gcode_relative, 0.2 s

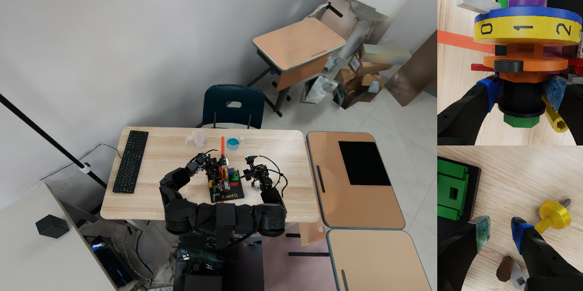R 350 -147 49, 34 20 -92, 41 -91 -5, 20. L 330 26 92, 7 -42 -90, -98 -19 2, 44. Camera -172 31 1268, 50 0 -87, 3 -100 2

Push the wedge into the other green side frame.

T1 G91 G1 X-4.8 Y-15.0 Z1.7 A-5.7 B-0.4 C5.6 S23.0
T2 G91 G1 X0.0 Y0.0 Z0.0 A0.0 B0.0 C0.0 S0.0
